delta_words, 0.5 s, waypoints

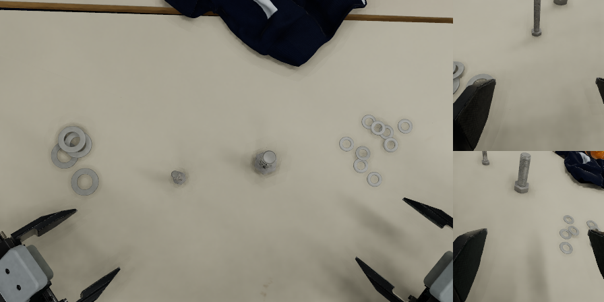R 186 609 -18, -72 33 62, 61 -13 78, 82. L -167 633 -30, 72 45 54, 61 -2 -79, 82. Camera 683, 0 99 13, 100 0 0

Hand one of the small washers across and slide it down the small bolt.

R right 28 down 14 away 96 tipnear 29 cw 9 tipright 22 L right 63 up 55 away 54 tipnear 1 cw 7 tipleft 3
